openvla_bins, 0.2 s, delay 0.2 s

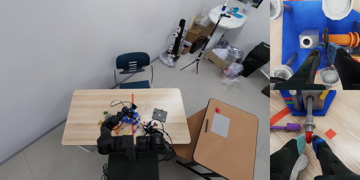R 82 341 1341, -61 -22 76, 70 -60 38, 9. L -34 240 1377, 20 33 92, 71 60 -37, 6. Camera 1359, -1 -53 -85

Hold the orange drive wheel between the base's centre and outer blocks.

127 127 129 127 128 128 0 127 127 128 128 127 128 0
